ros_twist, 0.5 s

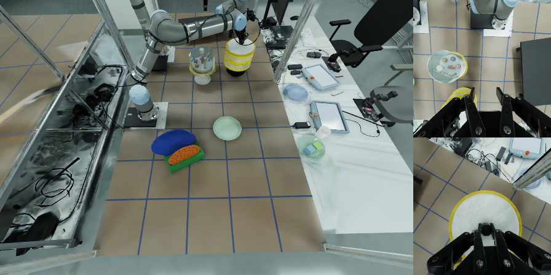R 695 104 279, 21 13 -97, 51 -86 0, 27. L 427 253 438, -1 0 -100, -5 100 0, 57. Camera 424 -1125 998, 0 49 -87, 100 -1 -1

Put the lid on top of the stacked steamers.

right_twist: {linear: {x: 0.002, y: 0.001, z: -0.010}, angular: {x: 0.00, y: 0.00, z: 0.00}}
right_gripper: {position: 0.000}
left_twist: {linear: {x: 0.000, y: 0.000, z: 0.000}, angular: {x: 0.00, y: 0.00, z: 0.00}}
left_gripper: {position: 0.057}
